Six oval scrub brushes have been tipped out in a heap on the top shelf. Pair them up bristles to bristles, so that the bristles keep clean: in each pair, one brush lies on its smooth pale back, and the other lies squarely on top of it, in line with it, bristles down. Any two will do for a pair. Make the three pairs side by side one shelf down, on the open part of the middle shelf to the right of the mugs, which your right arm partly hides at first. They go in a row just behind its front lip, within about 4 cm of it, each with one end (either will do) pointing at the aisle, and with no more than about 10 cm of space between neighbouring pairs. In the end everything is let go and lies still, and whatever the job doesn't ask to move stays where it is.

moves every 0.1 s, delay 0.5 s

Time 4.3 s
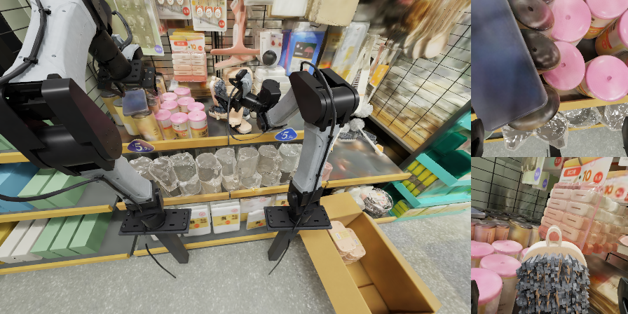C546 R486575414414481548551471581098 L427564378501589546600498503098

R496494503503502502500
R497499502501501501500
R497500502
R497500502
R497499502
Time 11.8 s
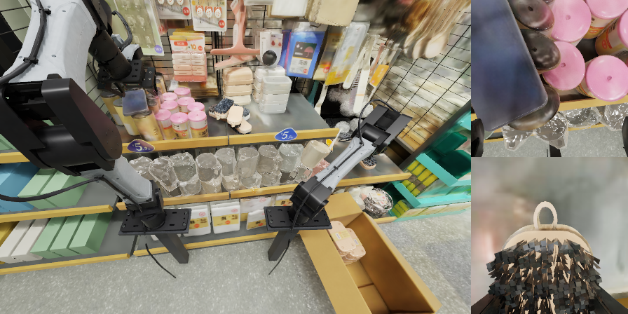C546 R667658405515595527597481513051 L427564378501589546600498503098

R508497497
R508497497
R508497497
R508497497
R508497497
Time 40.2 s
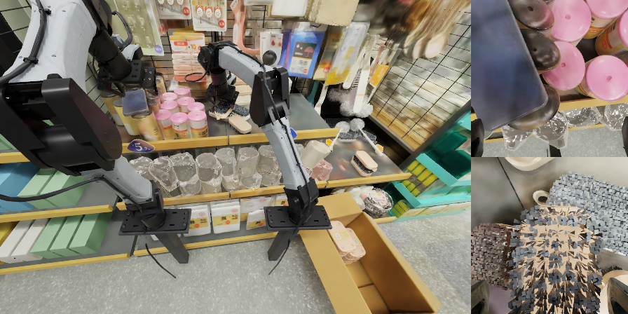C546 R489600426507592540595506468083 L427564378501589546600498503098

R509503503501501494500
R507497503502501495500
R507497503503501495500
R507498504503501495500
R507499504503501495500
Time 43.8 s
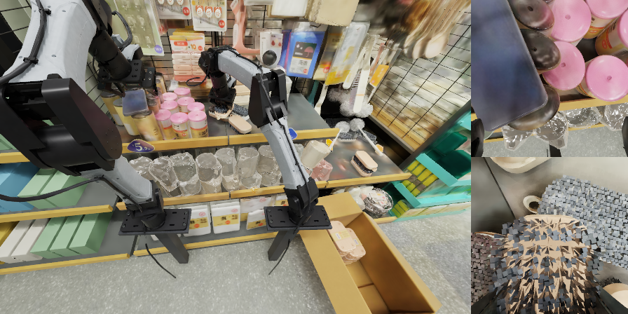C546 R490603426512591539595501468052 L427564378501589546600498503098

R557423478518502509490
R572444472513502504490
R575460469509500501490
R575479468504497497490
R574491469502495494490
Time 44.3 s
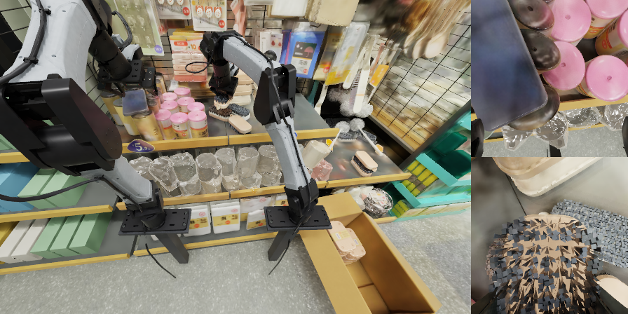C546 R493582426502584553594517470052 L427564378501589546600498503098

R572501469499494492490
R570506468498493491490
R569509469497493491490
R568511470496493490490
R566514471495493491490
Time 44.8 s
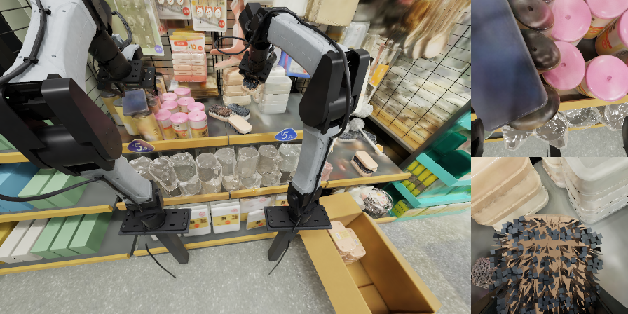C546 R525567416504578563592521468052 L427564378501589546600498503098

R564516472495493491490
R564518472494493492490
R563519472494493493490
R563524475493493495490
R562530478492492496490
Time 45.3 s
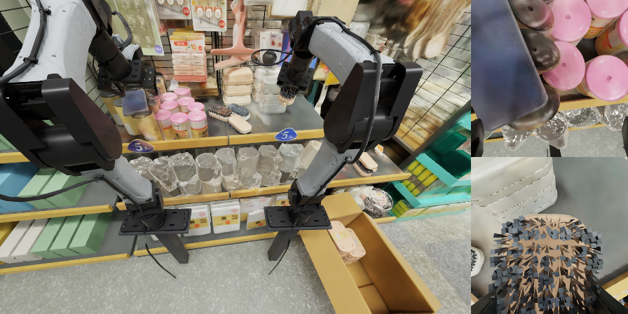C546 R558573405514581557594507466052 L427564378501589546600498503098

R561538482492491498490
R561547485490490500490
R559550486491488501490
R558547488494486501490
R554547493497484501490
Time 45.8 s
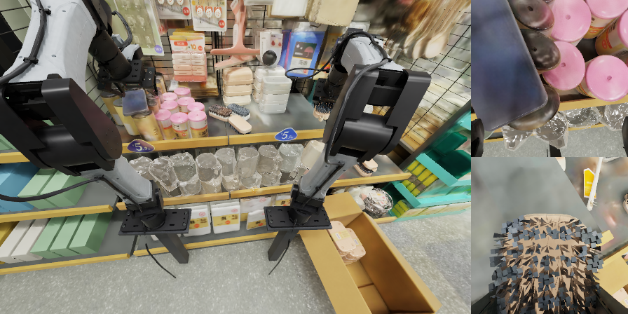C546 R590581394524585547593495463052 L427564378501589546600498503098

R551549497498482501490
R546552506499481501490
R543551514501480501490
R535552525503479500490
R528554531504479500490
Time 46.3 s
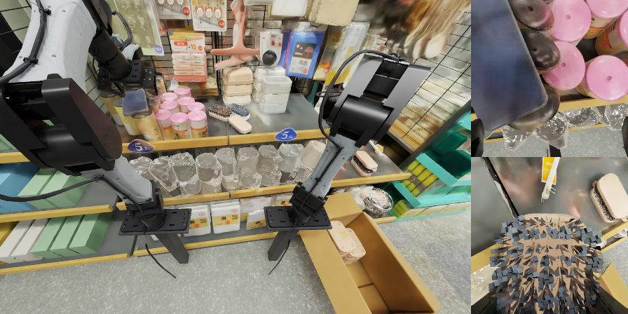C546 R621600388522590537594490469051 L427564378501589546600498503098

R521558534504480501490
R519559535504481502490
R518558534504483502490
R517556532505485502490
R515550526505488501490
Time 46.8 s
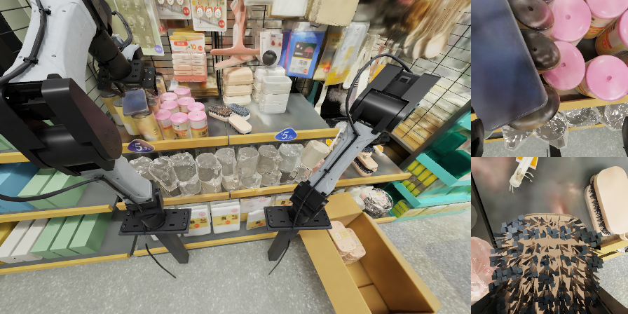C546 R640628392512592536599491489051 L427564378501589546600498503098

R513545520505490501490
R511538513505493501490
R511533508505496501490
R510526503505498501490
R509520502505498501490
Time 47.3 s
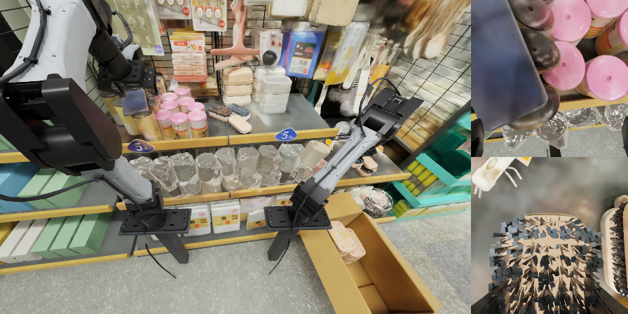C546 R649657402503593537600494508051 L427564378501589546600498503098

R506512503505499501490
R504506505505499501490
R502501506504499501490
R499501504504499502490
R498501503503499502490
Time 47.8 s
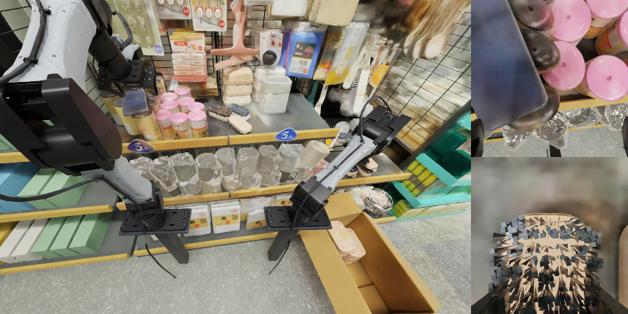C546 R653673403501593537599494513051 L427564378501589546600498503098

R498500503503499502490
R498501503503499502490
R498501502503499502490
R497501502503499502490
R497501502503500502490
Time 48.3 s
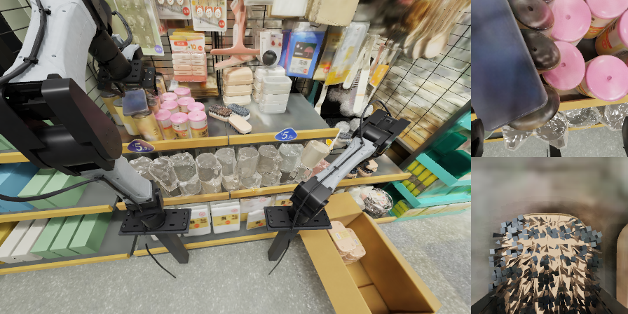C546 R654675404501592539599493513051 L427564378501589546600498503098

R497501502503500502490
R497501502503500502490
R496501501502499502490
R496501501502499503490
R496501501502499503490
R497501501503500502490
R497501501503500502490
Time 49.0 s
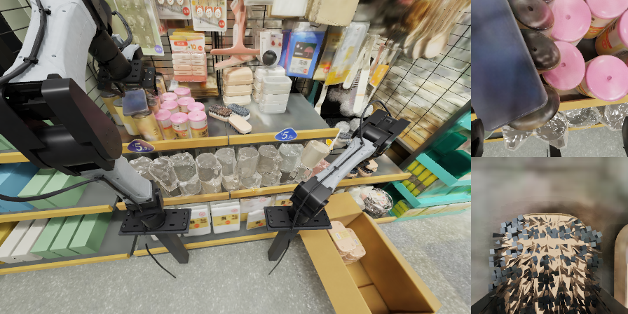C546 R655675404502592539599492513051 L427564378501589546600498503098

R496501501502500503517
R495501500502500503517
R495501500502499503515
R495501500502499503500
R496501501502500503500
R496501501502500503500
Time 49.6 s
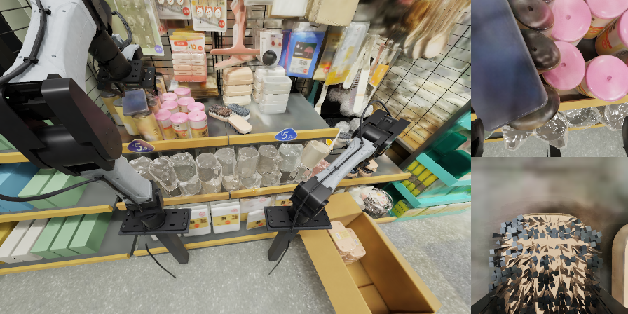C546 R655675405502592539599492513052 L427564378501589546600498503098

R501482503504500500500
R506463506506499498500
R504451502506499498500
R504439499506500498500
R499424494506500497500
R493420490505500499500
R480417485504499500500
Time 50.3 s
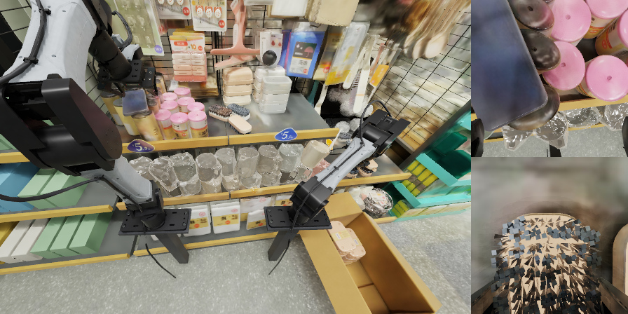C546 R655675404502592539599493513067 L427564378501589546600498503098

R472417483504499501500
R462418481503499502500
R459420481504499502500
R453424482503498502520
R448428484503498502520
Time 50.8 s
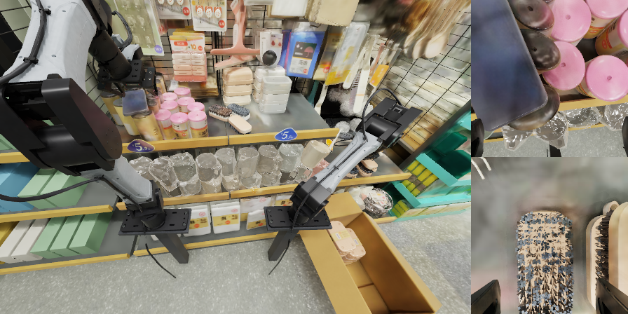C546 R653652401503592539599491513067 L427564378501589546600498503098

R442434487504499501509
R435439491504499501500
R428445493504499502500
R427450494503500501500
R424456495504500501500
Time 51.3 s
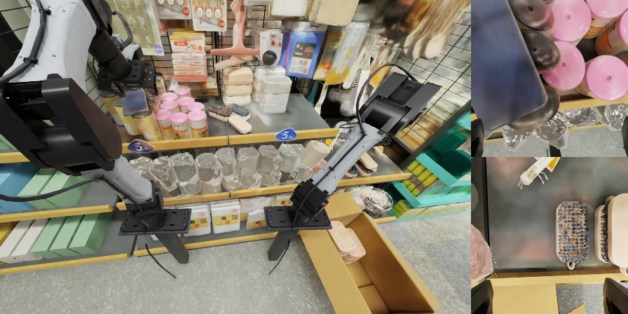C546 R639623390500593537599494513087 L427564378501589546600498503098

R423461495504500501500
R422466495504500501500
R422469495504499502500
R421473496504498503500
R422475496505496503500
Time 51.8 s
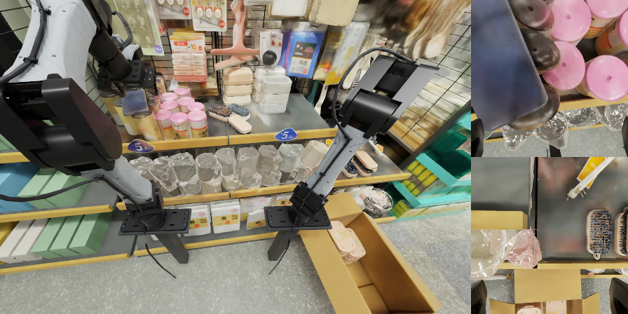C546 R613600388500592540598493518087 L427564378501589546600498503098

R423479496505495504500
R423482495505494505500
R424486496504492506500
R424489497504492507500
R425497502502491507500
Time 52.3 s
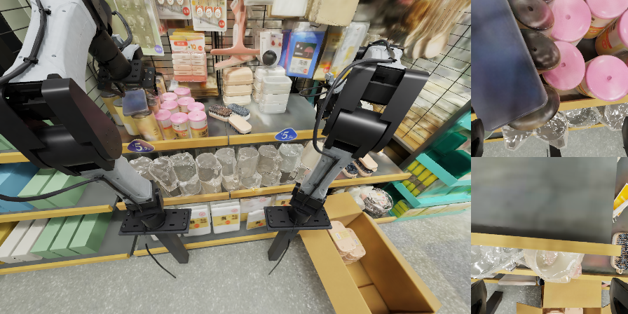C546 R581585389497589546596490527087 L427564378501589546600498503098

R425503507501492508500
R425514510499493508500
R425524513496494507500
R432532512496496506500
R440536510496498506500
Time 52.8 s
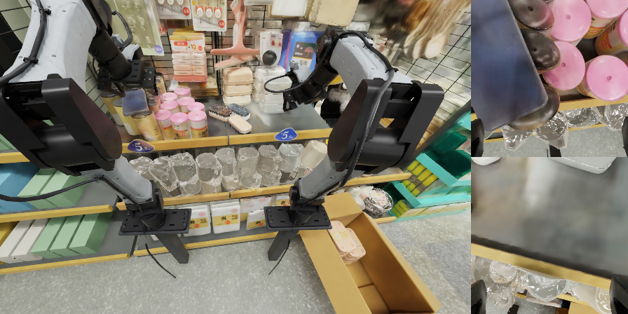C546 R548578392483585551589491544087 L427564378501589546600498503098

R458537506497500505500
R471539503496501503500
R484533499496502502500
R491527497496502501500
R496517495497502500500
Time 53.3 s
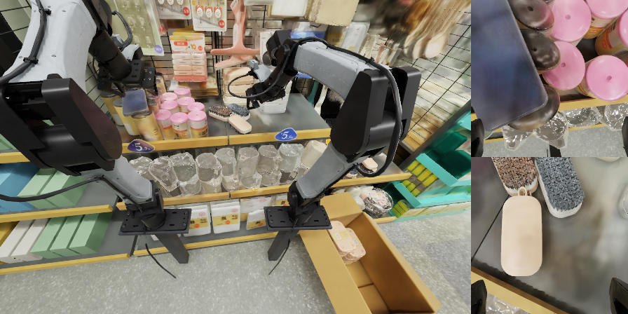C546 R516584400469581550582496557087 L427564378501589546600498503098

R497511494
R497509493
R498508494
R498508494
R498508494
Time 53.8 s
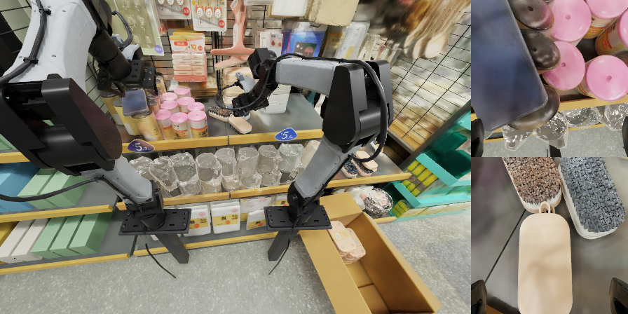C546 R509593403467581548582499557087 L427564378501589546600498503098

R498508494
R498508494
R498507494
R499503496
R499500498
hold
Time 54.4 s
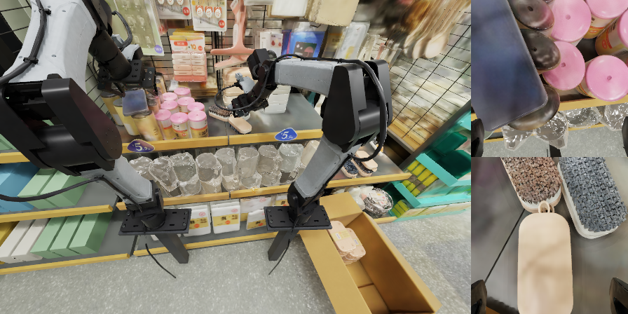C546 R509594403468581548583499556087 L427564378501589546600498503098

hold
hold
hold
hold
hold
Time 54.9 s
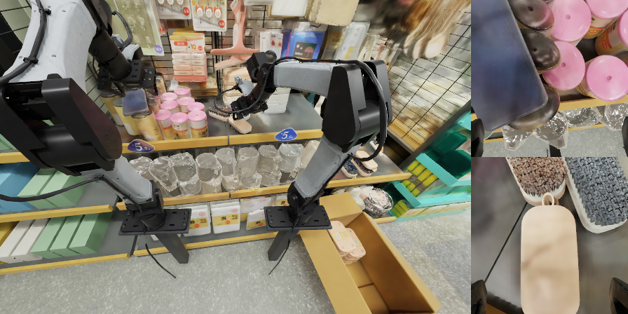C546 R508596401468582547583500556087 L427564378501589546600498503098

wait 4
R499505502
R498511504
R497523506500499500500
R496533508
R495539507497499499500
R496541506496499498500
R496534504496499499500
R496528503497499499500
R497521502497499499500
R498517501497499499500
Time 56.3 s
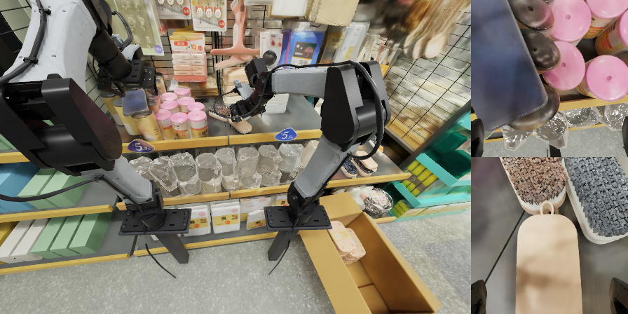C546 R507603405466580550583500556087 L427564378501589546600498503098

R498513500497499499460
R499511499497499499460
R499510499497499499460
R499509499497499499460
R499509499497499499460
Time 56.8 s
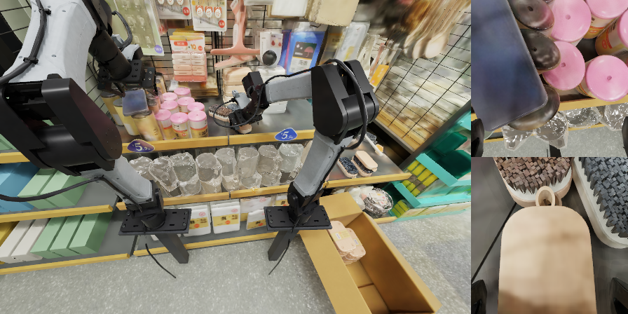C546 R506611407466580549582500557087 L427564378501589546600498503098

R499509499497499499460
R499500499499499500490
R499490499500499500490
R499477499
R499464499
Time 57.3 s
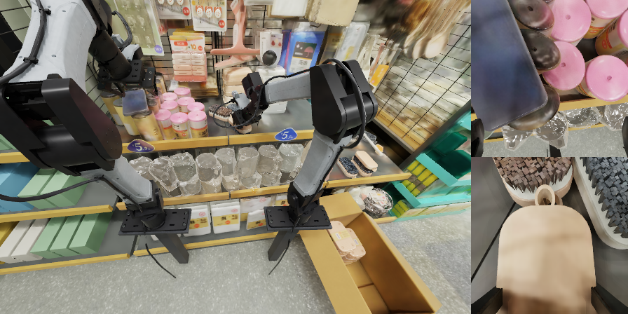C546 R505611407466580549582500557053 L427564378501589546600498503098

R506446502502501501490
R513428506505502503490
R532420510507507503490
R550422512507510502490
R563433511506513501490
R566440509505513501490
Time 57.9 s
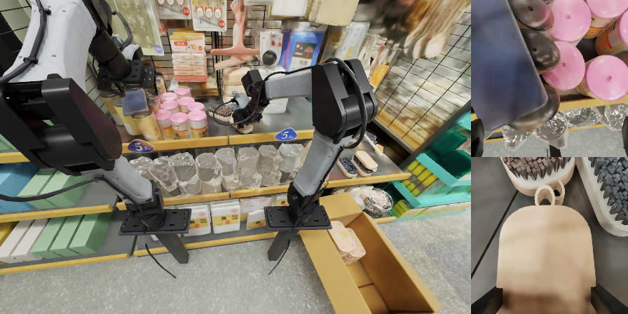C546 R507609403470585542582501557053 L427564378501589546600498503098

R568451507503513501490
R570458506502513501490
R572470506502512501490
R573481506501511501490
R573494505500509501490
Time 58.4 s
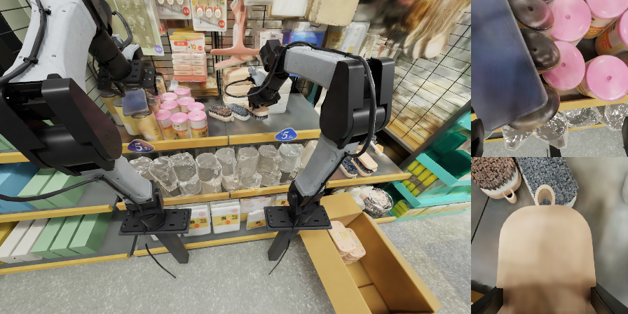C546 R527587404479587545591500542053 L427564378501589546600498503098

R573500504500508502490
R573505502500506502490
R572507501501505502490
R571511501502503502490
R571514501503502502490
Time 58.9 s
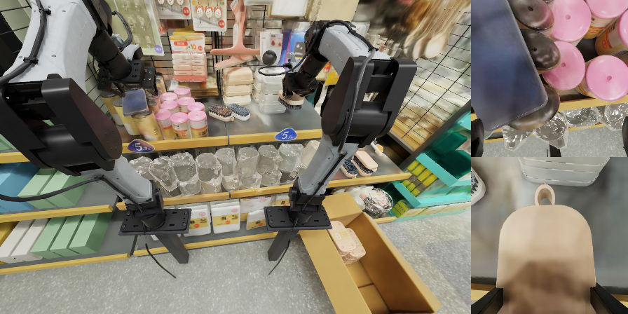C546 R559579405491589545598500519052 L427564378501589546600498503098

R571516503505500502490
R570518503506499501490
R569522502507497501490
R568525501508496501490
R564531500509494500490
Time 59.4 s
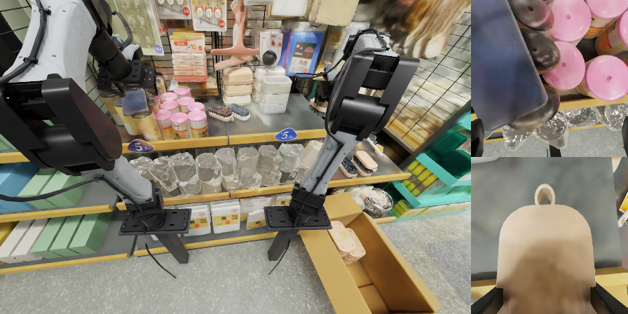C546 R591587402496591542600503503053 L427564378501589546600498503098

R561536498510493500490
R547545495510491499490
R536554493510490499490
R517565489509489500490
R505575486507489501490
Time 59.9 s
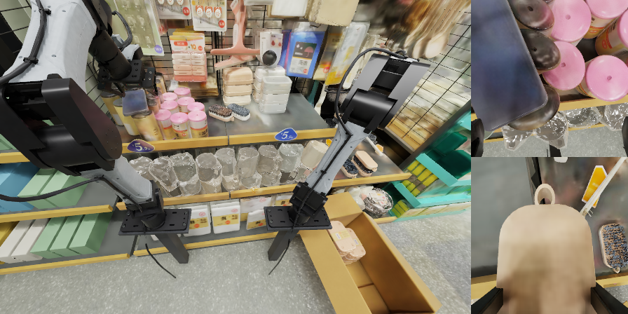C546 R621602400496590544600505499052 L427564378501589546600498503098

R499575487506491502490
R498570490505492503490
R497556493504494503490
R497547495504496503490
R498531497504497503490
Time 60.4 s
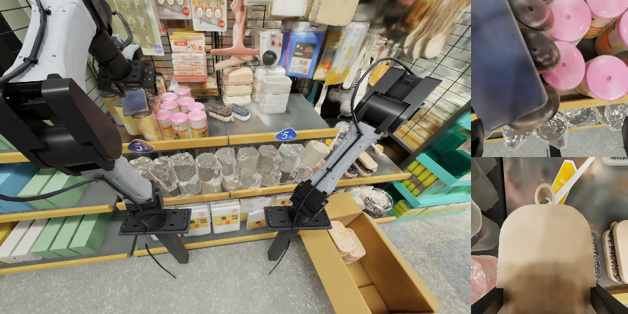C546 R637627397497585553600499507052 L427564378501589546600498503098

R499521497503498503490
R499511497503499503490
R500505497503499503490
R500503497503499503490
R500503497503499503490
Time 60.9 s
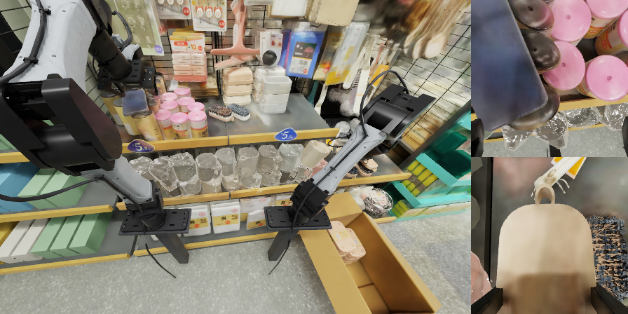C546 R636650395495584554599498513053 L427564378501589546600498503098

R500503498503499503490
R500503498503499503490
R500503497503499503490
R500503498503499503490
R500503498503500503490
R500503498503500503490
R500503497503500503490
R500503497503499503490
R500503497503499503490
R508503501503500503490
